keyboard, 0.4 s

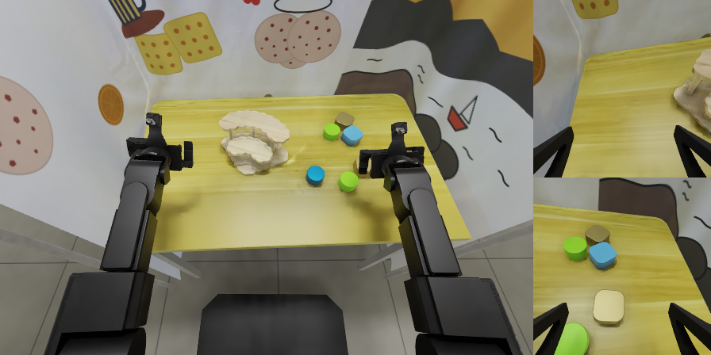R 315 522 383, 14 53 83, 98 -17 -5, 99. L -264 498 396, -12 49 86, 99 16 4, 99. Base. Camera 668, 0 86 50, 100 0 0

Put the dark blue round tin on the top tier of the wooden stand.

B 18 7 0.0
